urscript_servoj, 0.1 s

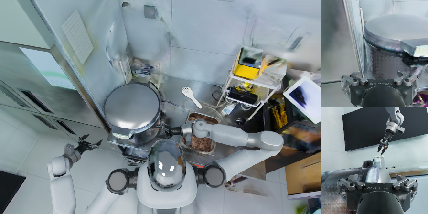R joints -145 -25 96 135 2 16 -5, 293 65 343, 9 97 -24, 23 22 95, 102. L joints 142 -54 -114 -122 -53 34 53, 300 451 285, 77 -33 -55, -40 -92 0, 102. Camera -149 11 1374, 52 0 -85, -3 -100 -2
servoj([-2.5390, -0.4358, 1.6828, 2.3535, 0.0271, 0.2721, -0.0829]) # right
rq_move(0) # right
servoj([2.4723, -0.9362, -1.9914, -2.1368, -0.9287, 0.5848, 0.9273]) # left
rq_move(0) # left

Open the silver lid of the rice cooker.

servoj([-2.5437, -0.4911, 1.6763, 2.3614, 0.0009, 0.3071, -0.0603]) # right
